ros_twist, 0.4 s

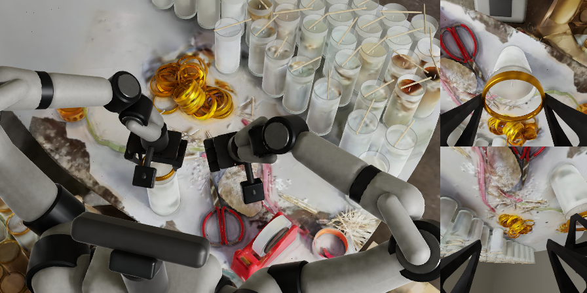R 368 -54 256, 44 23 -87, -47 88 0, 89. L 339 112 190, 0 1 -100, -5 100 1, 78. Camera -267 -163 1260, 53 12 -84, 22 -98 0

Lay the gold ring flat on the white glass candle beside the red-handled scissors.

right_twist: {linear: {x: 0.000, y: 0.000, z: 0.000}, angular: {x: 0.00, y: 0.00, z: 0.00}}
right_gripper: {position: 0.090}
left_twist: {linear: {x: -0.005, y: -0.002, z: -0.033}, angular: {x: 0.00, y: 0.00, z: 0.00}}
left_gripper: {position: 0.037}
